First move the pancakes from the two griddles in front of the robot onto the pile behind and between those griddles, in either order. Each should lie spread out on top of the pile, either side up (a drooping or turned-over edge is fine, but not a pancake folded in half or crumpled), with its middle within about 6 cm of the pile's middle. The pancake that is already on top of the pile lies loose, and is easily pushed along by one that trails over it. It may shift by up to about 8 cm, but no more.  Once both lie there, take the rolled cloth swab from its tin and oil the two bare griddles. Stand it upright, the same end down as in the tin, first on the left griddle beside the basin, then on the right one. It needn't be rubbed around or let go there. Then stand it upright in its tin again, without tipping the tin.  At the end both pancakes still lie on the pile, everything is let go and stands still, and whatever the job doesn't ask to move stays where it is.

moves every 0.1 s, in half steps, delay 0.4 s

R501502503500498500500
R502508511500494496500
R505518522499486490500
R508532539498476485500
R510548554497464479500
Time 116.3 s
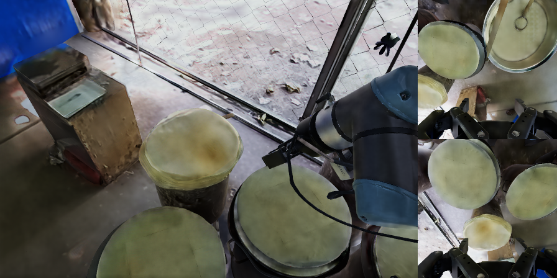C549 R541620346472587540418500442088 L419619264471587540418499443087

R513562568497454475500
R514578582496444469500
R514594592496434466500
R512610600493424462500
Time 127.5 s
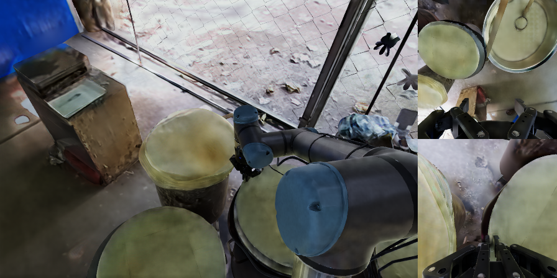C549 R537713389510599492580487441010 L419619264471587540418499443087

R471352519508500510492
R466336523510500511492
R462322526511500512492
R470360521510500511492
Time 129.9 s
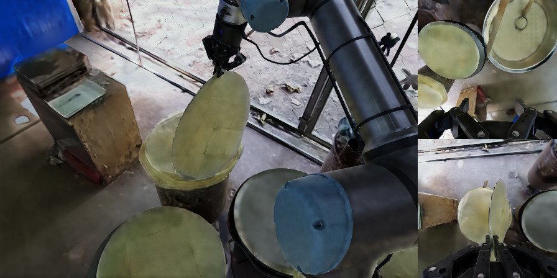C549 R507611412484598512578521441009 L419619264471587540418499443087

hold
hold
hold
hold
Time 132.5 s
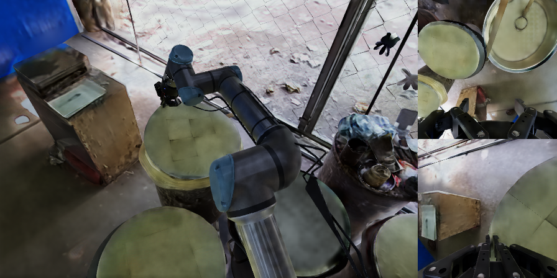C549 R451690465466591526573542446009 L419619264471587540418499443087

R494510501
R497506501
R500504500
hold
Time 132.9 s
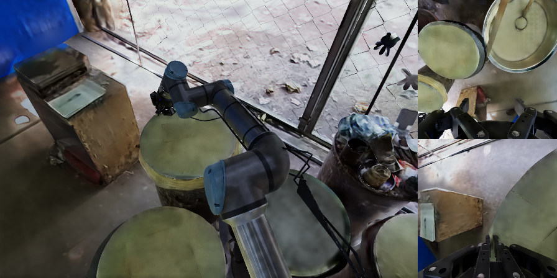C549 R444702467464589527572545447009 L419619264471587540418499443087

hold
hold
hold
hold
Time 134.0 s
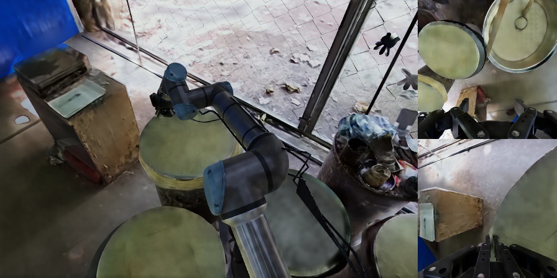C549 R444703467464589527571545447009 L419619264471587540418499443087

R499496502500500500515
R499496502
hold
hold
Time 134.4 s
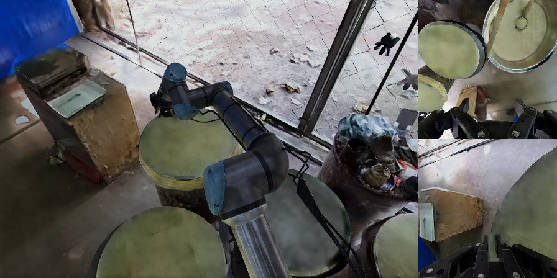C549 R444703466464589527571545447024 L419619264471587540418499443087

R500504500
R500506500
R500506500
R501506498
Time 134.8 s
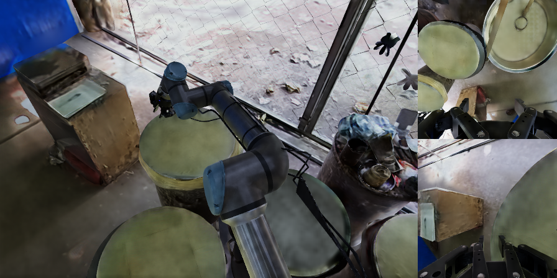C549 R444702467464589527571545447031 L419619264471587540418499443087

R502480497
R502454494
R508418469492512497522
R514382449485524493522
R521366416479536491522
R526364386474544488522
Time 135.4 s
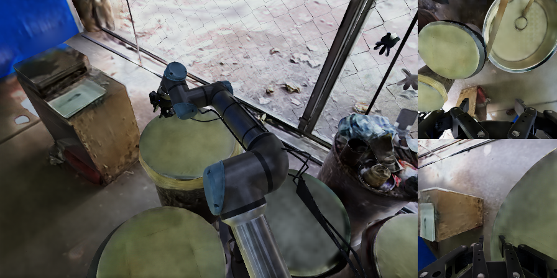C549 R444703467464589527571545447031 L419619264471587540418499443087

R521394404480536490510
R525402387479538489500
R529404376477540488500
R533398360474544488500
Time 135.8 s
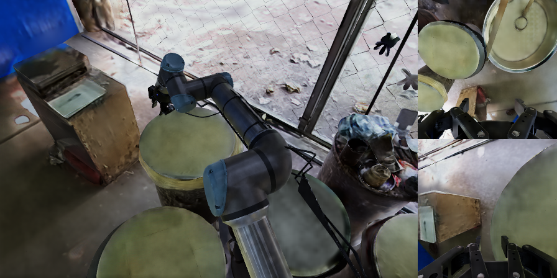C549 R445692461468591525568540438048 L419619264471587540418499443087

R526418386479534491500
R528414378478536490500
R531410370476538489500
R533400355474544488500
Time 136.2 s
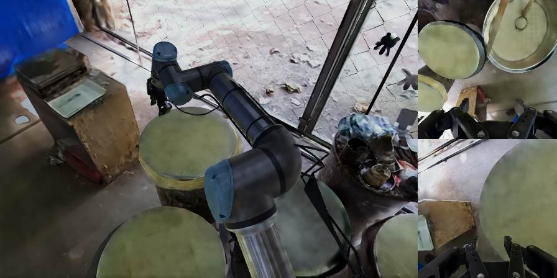C549 R448680448476595520558530424053 L419619264471587540418499443087

R527418384480534490500
R529414376479538489500
R531410370479540489500
R533402355474544488500
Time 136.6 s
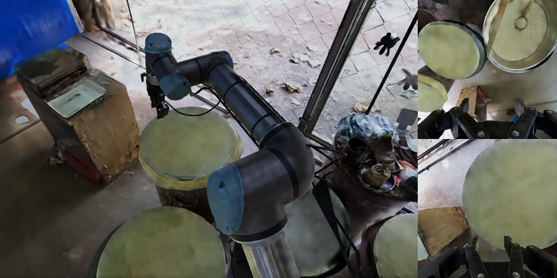C549 R452670433483598514546520413053 L419619264471587540418499443087

R527420384480534490500
R528414375479536489500
R519438410484526492500
R515454436489518495500
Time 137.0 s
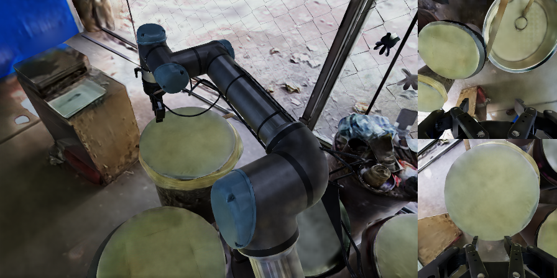C549 R456660418490599506532509406053 L419619264471587540418499443087

R508468462495512497500
R504480479498506499500
R500486488
R500488493
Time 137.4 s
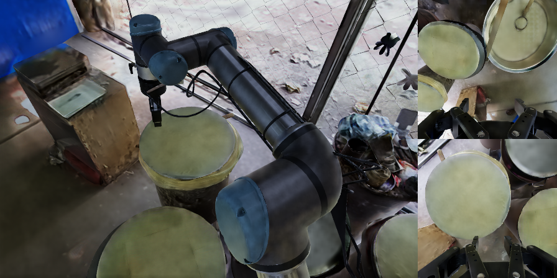C549 R459651404495600498518499402053 L419619264471587540418499443087

R500492496
R501494498
hold
hold
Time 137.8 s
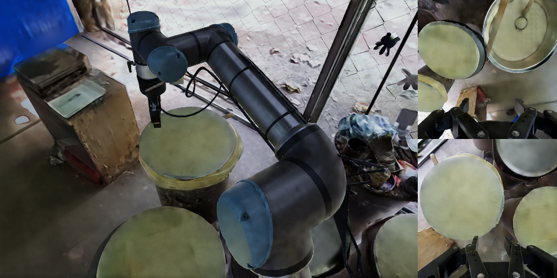C549 R459649401496600497514497401053 L419619264471587540418499443087

hold
hold
hold
hold
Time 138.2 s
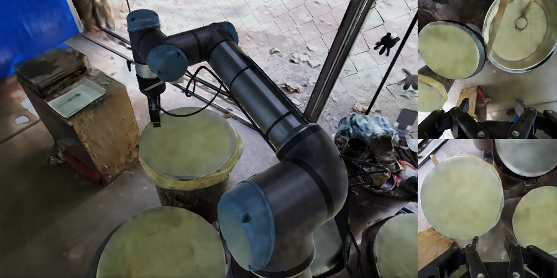C549 R460648400495600497514498401053 L419619264471587540418499443087

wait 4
R498512499
R492538490498502499500
R486576477496502500500
R479622458494504498500
R476662434492504497500
R478696408491506496500
R485722383489506495500
R492674402491504496500
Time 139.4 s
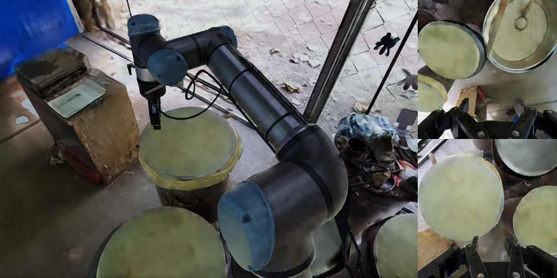C549 R459652400496600496514497401053 L419619264471587540418499443087

R502680385492506495500
R514680371492506495500
R523686356492506495500
R531678351492506495500
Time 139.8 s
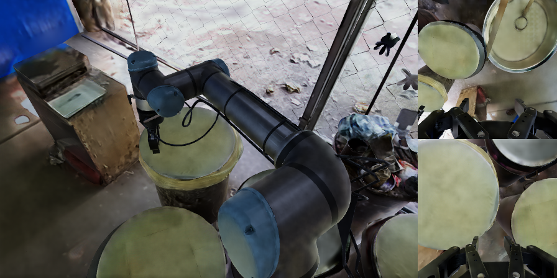C549 R456675391497600493512493401053 L419619264471587540418499443087

R534652362493504496500
R530614391495504497500
R520572425
R513540454
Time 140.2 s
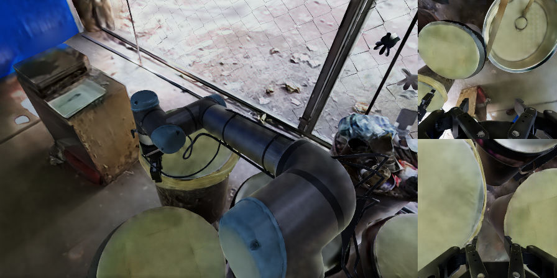C549 R458697376500599489509489401053 L419619264471587540418499443087

R506518475
R501506487
R500500493
R499498494
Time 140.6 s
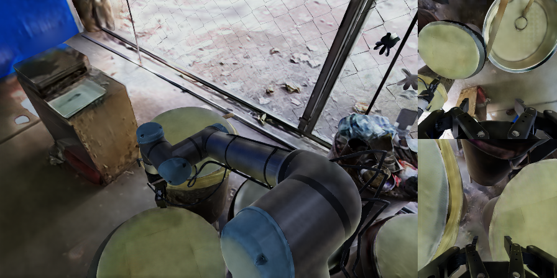C549 R461713363501599487507486401053 L419619264471587540418499443087

R498498496
hold
hold
hold
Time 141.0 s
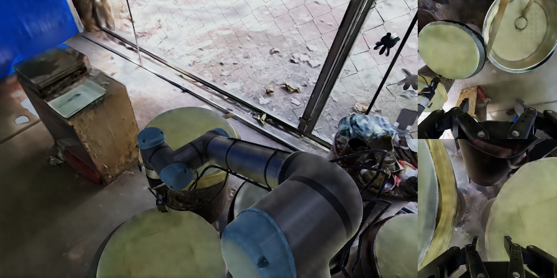C549 R462715361501599486507486401053 L419619264471587540418499443087

hold
hold
hold
R499504502
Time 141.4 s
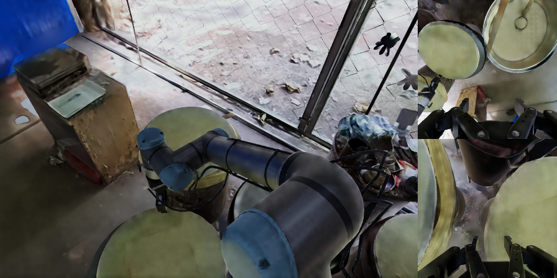C549 R462714360501599486507486401053 L419619264471587540418499443087

R499506502
R498506503
R498508503
R499510502
R499510502
R499510502
R499510502
R498512503
R498512503
R498510503
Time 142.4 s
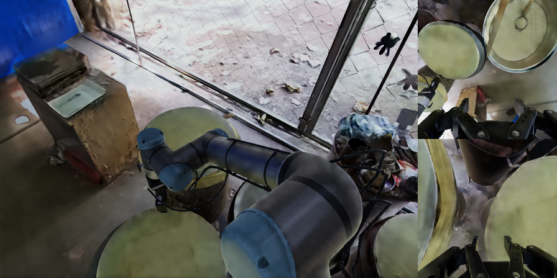C549 R461715361501599487507486401053 L419619264471587540418499443087

R499510502
R499510502
R500510500
R500512500
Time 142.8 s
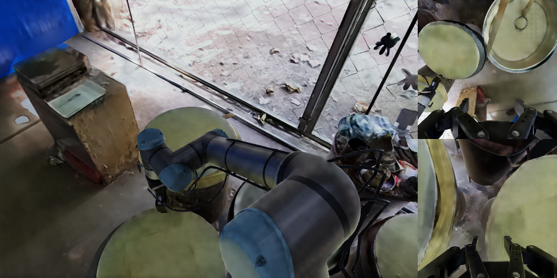C549 R461716361501599486507486401053 L419619264471587540418499443087

R500510500
R501512498
R501512498
R501514498
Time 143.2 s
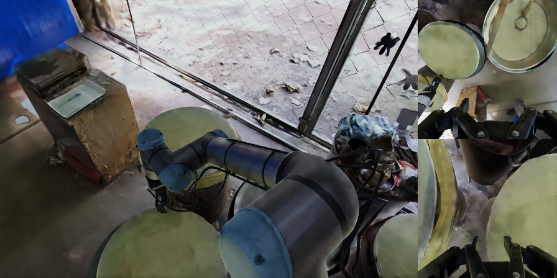C549 R461716361501599487507487401053 L419619264471587540418499443087

R501514498
R501512498
R501512498
R501512498
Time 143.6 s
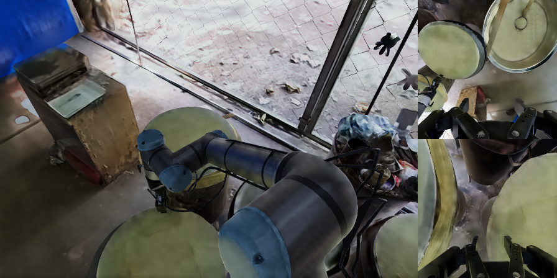C549 R461717361501599487507487401053 L419619264471587540418499443087

R501514498
R501514498
R501512498
R501512498
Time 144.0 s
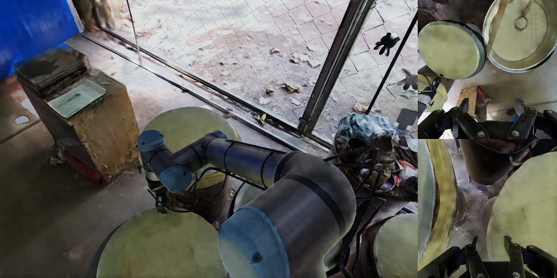C549 R461718361501599487507487401053 L419619264471587540418499443087

R501512498
R501514498
R501514498
R501512498
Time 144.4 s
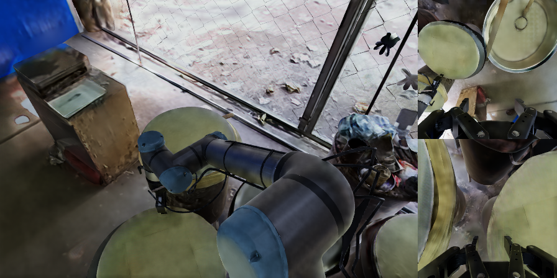C549 R461719361501599487507487401053 L419619264471587540418499443087

R501510498
R501510498
R501510498
R501510498
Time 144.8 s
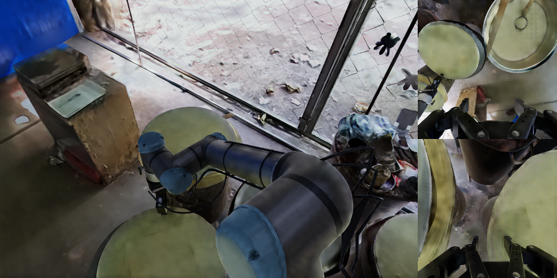C549 R461720361501599487507487401053 L419619264471587540418499443087

R501508498
R500508500
R500508500
R500508500
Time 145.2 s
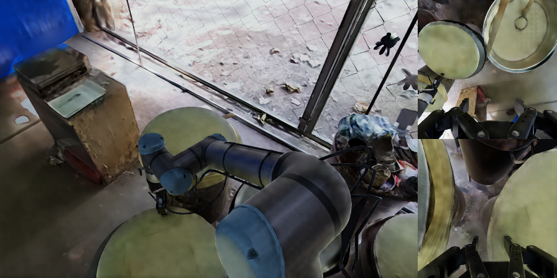C549 R461721361501599486507486401053 L419619264471587540418499443087

R500508500
R500508500
R500500500
hold
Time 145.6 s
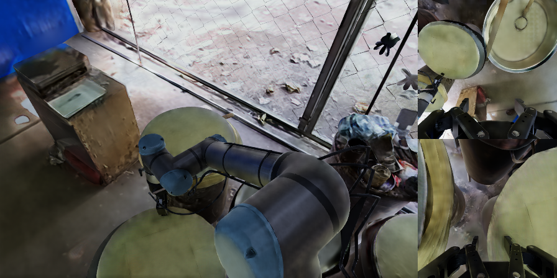C549 R461722361501599486507486401053 L419619264471587540418499443087

hold
R501496498
R503494499
R502492501
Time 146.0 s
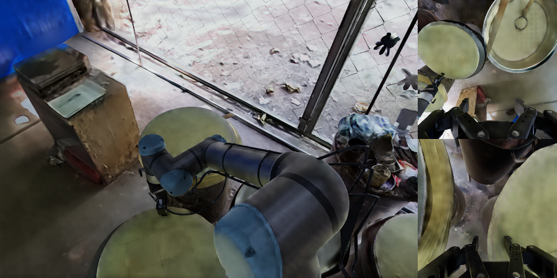C549 R461722361501599487507487401053 L419619264471587540418499443087

R502490501
R501490503
R501490503
R498490503
R498492503
R499492502
R501494503
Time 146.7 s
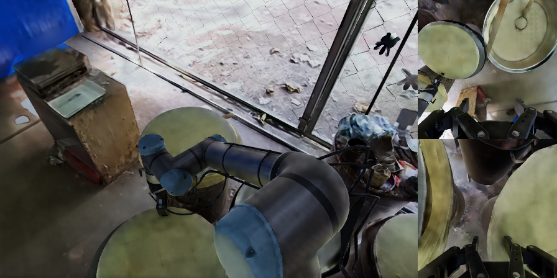C549 R461722361501599486507486401053 L419619264471587540418499443087

R501494503
R501496503
hold
hold
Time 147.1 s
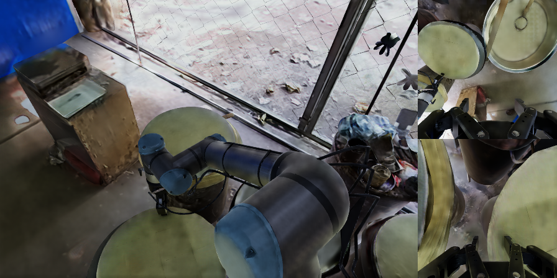C549 R461721361501599486507486401053 L419619264471587540418499443087

R500500500500500500460
R500502500500500500460
R500502500500500500460
hold
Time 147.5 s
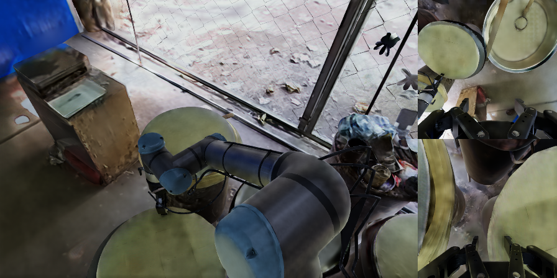C549 R461721361501599486507486401053 L419619264471587540418499443087

R500502500500500500460
R500502500500500500476
R500502500500500500488
R501502498500500500488
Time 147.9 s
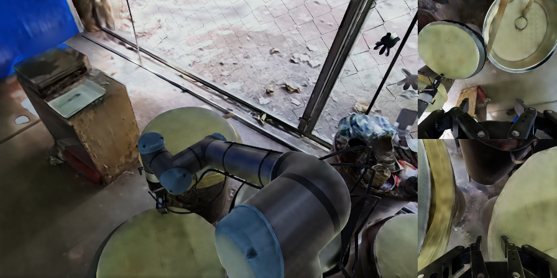C549 R461721361501599486507486401033 L419619264471587540418499443087

R501502498500500500491
R501502498500500500491
R501500498500500500491
hold
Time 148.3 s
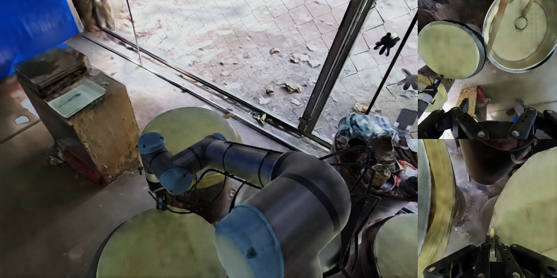C549 R461720362501599486507486401010 L419619264471587540418499443087

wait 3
R501472506
R503444509504500500491
R506408516
R509380523509502501491
R513358527509502501491
R514342530512504500491
R516332534513504501491
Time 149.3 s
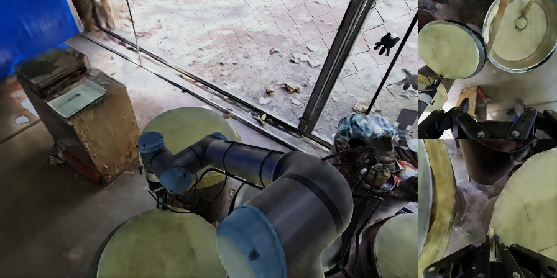C549 R461718362501599487507487401010 L419619264471587540418499443087

R517328537513504501491
R517324540516504501491
R519324541516504501491
R521322545516506501491
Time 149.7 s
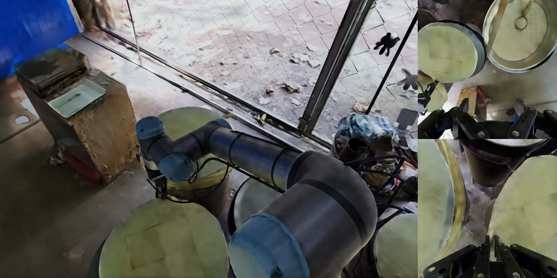C549 R462702365500600490506490401010 L419619264471587540418499443087

R523322546516506501491
R518364535512504500491
R518366538512504500491
R519362541514504500491
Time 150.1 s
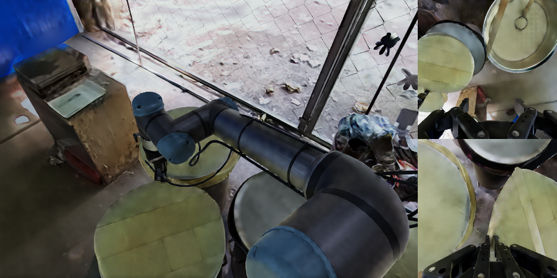C549 R464682369500600497505497400010 L419619264471587540418499443087

R522350547516504501491
R526340552516506501491
R529334559517506499491
R529334562517506499491
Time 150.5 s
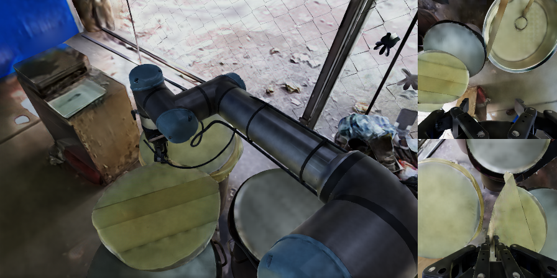C549 R467663374500600502503502400010 L419619264471587540418499443087

R533336567517504499491
R535340572516504501491
R537354576514504500491
R537364579513504499491
